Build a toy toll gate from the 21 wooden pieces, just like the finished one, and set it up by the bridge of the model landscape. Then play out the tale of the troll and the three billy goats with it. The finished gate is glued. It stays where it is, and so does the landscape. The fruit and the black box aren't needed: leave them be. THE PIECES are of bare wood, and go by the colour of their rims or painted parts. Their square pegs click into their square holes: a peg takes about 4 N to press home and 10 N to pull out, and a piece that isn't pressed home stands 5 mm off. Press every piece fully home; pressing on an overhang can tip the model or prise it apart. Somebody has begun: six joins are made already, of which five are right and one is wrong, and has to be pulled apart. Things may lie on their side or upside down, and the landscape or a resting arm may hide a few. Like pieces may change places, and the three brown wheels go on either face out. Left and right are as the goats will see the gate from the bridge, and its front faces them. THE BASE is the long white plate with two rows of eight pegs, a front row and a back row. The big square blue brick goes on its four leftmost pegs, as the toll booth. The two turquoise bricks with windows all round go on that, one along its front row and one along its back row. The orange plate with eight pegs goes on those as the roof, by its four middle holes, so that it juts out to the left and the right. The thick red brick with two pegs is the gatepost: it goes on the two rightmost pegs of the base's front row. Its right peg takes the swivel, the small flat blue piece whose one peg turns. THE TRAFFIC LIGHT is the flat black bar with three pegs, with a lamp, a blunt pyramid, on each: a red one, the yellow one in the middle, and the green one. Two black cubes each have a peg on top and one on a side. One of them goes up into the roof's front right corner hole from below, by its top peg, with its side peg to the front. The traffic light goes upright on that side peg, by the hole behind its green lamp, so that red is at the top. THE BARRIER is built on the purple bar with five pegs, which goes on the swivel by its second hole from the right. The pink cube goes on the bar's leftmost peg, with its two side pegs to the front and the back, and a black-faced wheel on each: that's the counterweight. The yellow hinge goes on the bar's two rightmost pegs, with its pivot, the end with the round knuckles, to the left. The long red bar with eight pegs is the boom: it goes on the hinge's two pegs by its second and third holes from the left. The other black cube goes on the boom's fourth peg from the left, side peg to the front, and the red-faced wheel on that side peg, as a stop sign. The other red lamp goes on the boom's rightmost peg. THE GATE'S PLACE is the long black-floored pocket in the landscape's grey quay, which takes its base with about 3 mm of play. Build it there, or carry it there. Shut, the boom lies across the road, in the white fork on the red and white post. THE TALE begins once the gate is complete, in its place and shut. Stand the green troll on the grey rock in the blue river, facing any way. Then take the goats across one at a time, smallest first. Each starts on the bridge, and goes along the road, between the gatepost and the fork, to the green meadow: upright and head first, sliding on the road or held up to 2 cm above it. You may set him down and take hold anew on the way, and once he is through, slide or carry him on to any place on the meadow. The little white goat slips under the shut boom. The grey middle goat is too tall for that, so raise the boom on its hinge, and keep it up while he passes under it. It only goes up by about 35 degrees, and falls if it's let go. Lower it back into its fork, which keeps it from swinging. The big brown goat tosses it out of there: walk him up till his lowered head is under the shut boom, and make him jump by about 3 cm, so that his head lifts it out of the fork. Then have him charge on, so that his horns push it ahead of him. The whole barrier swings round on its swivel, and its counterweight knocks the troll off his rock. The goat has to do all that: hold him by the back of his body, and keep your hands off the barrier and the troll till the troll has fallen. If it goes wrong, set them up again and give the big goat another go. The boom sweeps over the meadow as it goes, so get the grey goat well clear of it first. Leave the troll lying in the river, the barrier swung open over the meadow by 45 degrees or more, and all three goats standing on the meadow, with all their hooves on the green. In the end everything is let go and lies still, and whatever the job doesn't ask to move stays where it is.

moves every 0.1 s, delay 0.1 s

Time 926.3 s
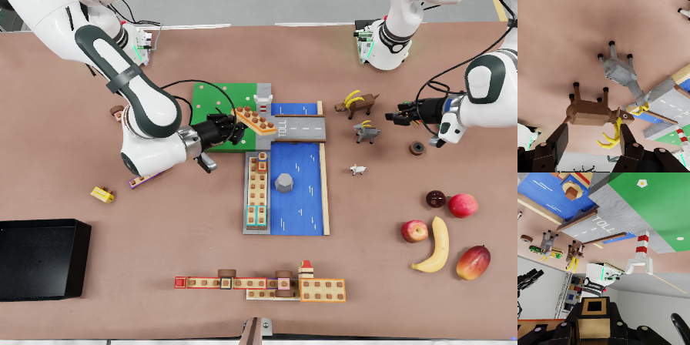C571 R490706360571543555432524569032e377616404 L609726378453577543422486439060e628595439

L537508522497498492500
L541510523497497491500
L533507520498498493500
L534508521498498493500
